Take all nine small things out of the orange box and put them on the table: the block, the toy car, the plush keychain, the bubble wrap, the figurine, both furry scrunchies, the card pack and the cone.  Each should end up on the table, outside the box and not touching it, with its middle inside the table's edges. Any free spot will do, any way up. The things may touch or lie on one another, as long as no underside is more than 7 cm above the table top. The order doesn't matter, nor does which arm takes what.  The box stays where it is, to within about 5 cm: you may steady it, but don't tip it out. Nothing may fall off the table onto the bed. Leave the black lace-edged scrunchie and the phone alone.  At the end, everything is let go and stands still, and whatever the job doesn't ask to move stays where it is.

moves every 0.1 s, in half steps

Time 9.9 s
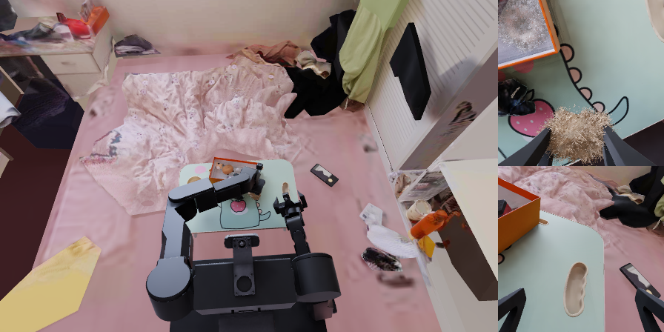C558 R541804401492534594594471519099e572801284 L503805403513599503592489462038e431742367

L505550454500510500500
L501556460498508500500
L498554476
L492542495
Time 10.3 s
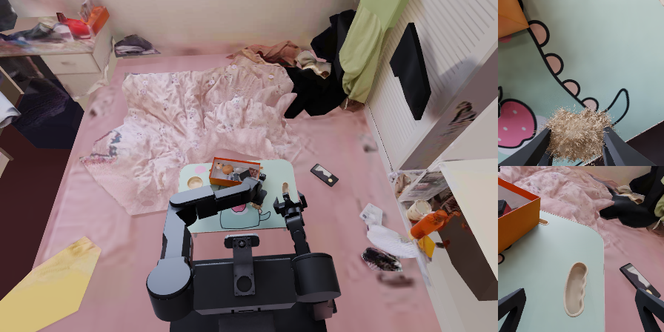C558 R541804401492534594594471519099e572801284 L506814395515599502589488456038e431748364

L490538503
L490536505
L492530505
L492518505
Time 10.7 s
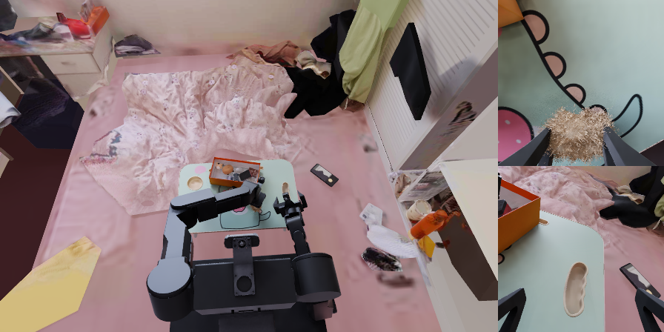C558 R541804401492534594594471519099e572801284 L505821395515599502589488456038e432752363

L496514506
L498514506
L498518504
L500518502
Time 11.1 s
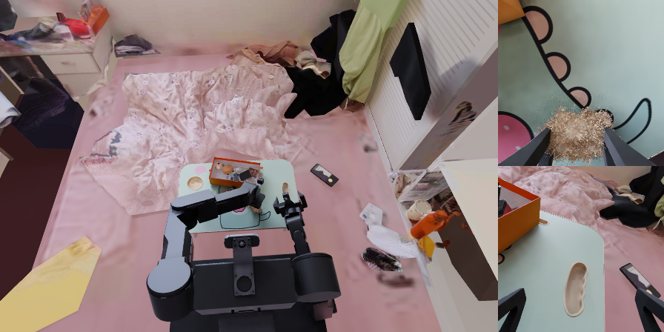C558 R541804401492534594594471519099e572801284 L504824395514599502589488457038e432753362

L502516504
L502512504
L502506504
L502502502
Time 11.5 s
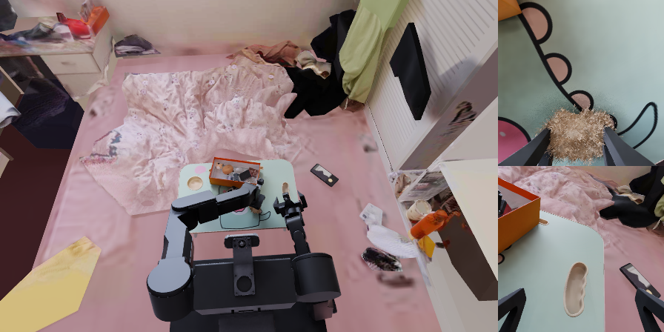C558 R541804401492534594594471519099e572801284 L504825395514599502589488457038e432754362

L502500504
L504500502
L504502502
L502500502
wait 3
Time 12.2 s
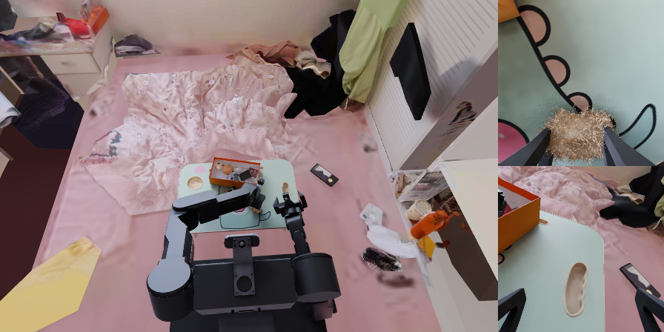C558 R541804401492534594594471519099e572801284 L504825395514599502590488457038e433754362

L500500502500500500518
L500500502500500500518
L500500502500500502513
hold
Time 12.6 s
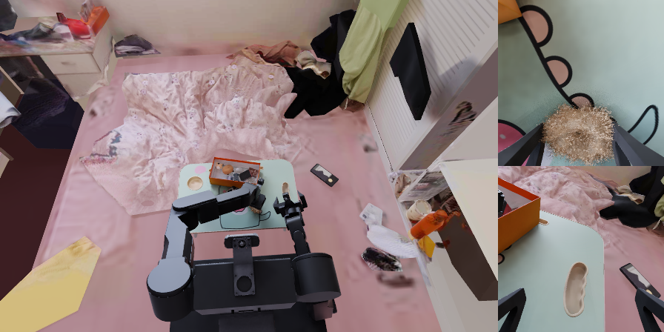C558 R541804401492534594594471519099e572801284 L504826396514599502590489457055e433754362

hold
hold
hold
L498482502
L498466500
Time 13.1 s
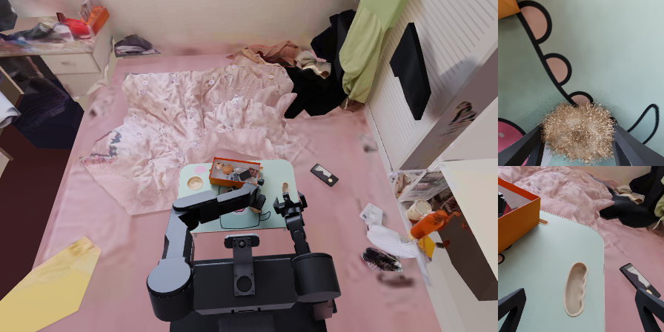C558 R541804401492534594594471519099e572801284 L504826395513599501590489458055e433753362

L498436506
L497406514504506496500
L483392541512514497500
L472392558516518497500
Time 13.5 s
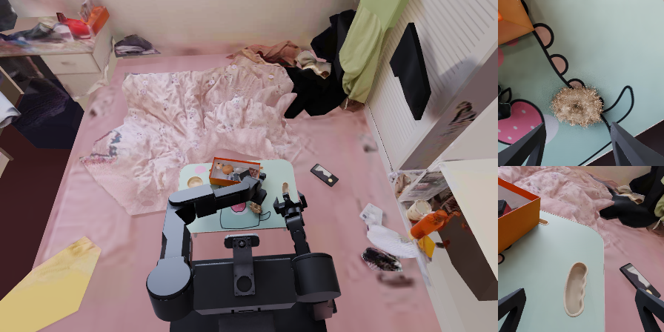C558 R541804401492534594594471519099e572801284 L504813396513599502587490452055e431746365

L462408577520524499500
L460422587522528500500
L455450589522524502500
L447470590522520502500
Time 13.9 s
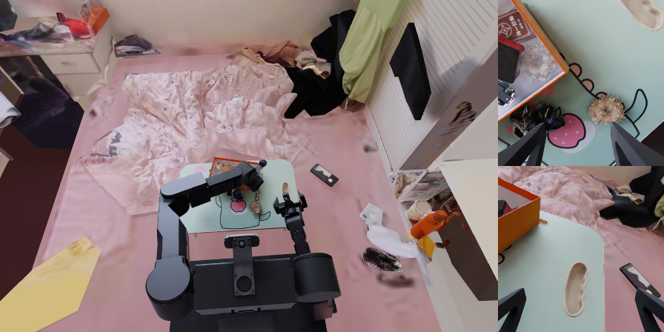C558 R541804401492534594594471519099e572801284 L501798409516598512573497432055e426734368

L453486569514512503500
L453496567514512503500
L459498573518520501500
L455498565514512503500
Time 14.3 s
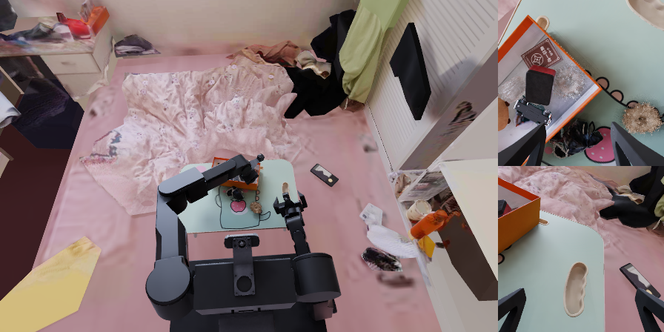C558 R541804401492534594594471519099e572801284 L496798422520596521560505420055e425731368

L459506561512506505500
L472512552510508503500
L475518546508506503500
L487510537508506503500
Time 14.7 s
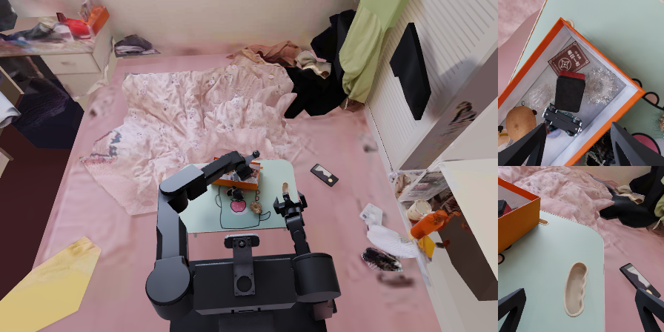C558 R541804401492534594594471519099e572801284 L491801431520595525554511417055e427730369

L492506527506504502500
L497506520
L499506516
L501510512
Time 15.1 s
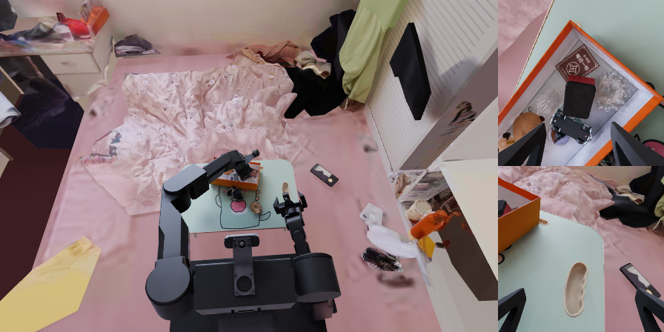C558 R541804401492534594594471519099e572801284 L490803434520594527553513416055e429730369

L501514508
L499514508
L500512506
L500512502
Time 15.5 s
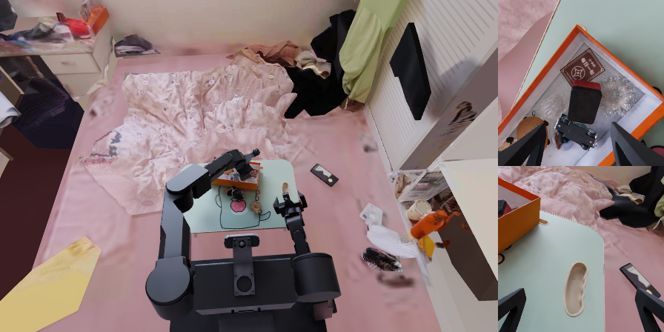C558 R541804401492534594594471519099e572801284 L491804436520594528553514417055e432730370

L500510498
L498508496
L498508496
L500508494
L500508496
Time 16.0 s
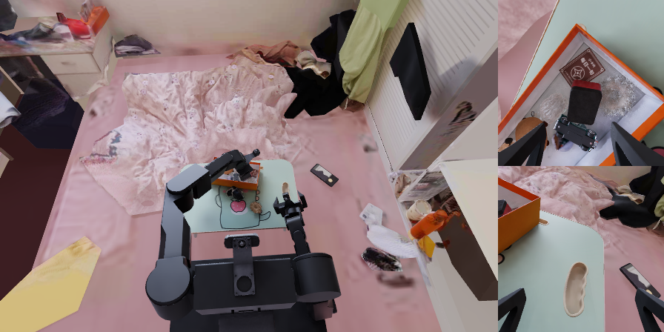C558 R541804401492534594594471519099e572801284 L491804436520594528553514417055e432730370

L500504498
hold
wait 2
L504520504500504498500
L512538507
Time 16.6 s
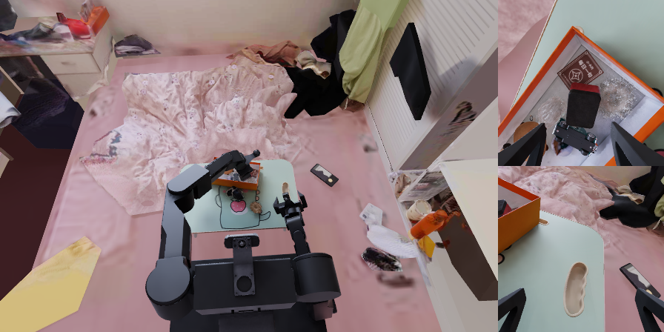C558 R541804401492534594594471519099e572801284 L492805436521594528552513415055e433731370

L510552507498502500500
L512550505
L499530508500500502500
L495522510
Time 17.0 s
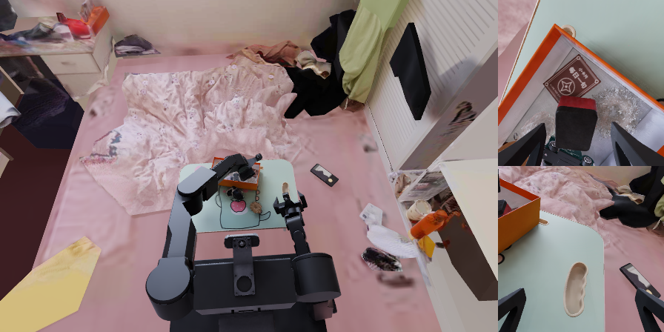C558 R541804401492534594594471519099e572801284 L494814437522594527549513414055e441735369

L497520510
L502520506
L506518502
L502516504
